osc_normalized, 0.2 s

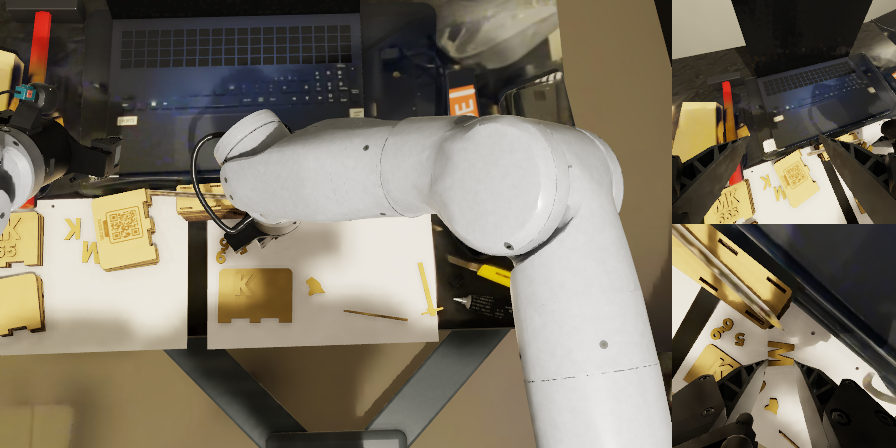R 371 66 33, 0 0 -100, 59 -81 0, 27. L 449 284 183, 52 -18 -83, -29 -96 2, 83. Camera 104 2 1092, 25 -1 -97, -3 -100 0

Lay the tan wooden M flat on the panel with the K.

[0.002, 0.002, -0.003, 0.000, 0.000, 0.000, 0.58, 0.000, 0.000, 0.000, 0.000, 0.000, 0.000, -1.00]
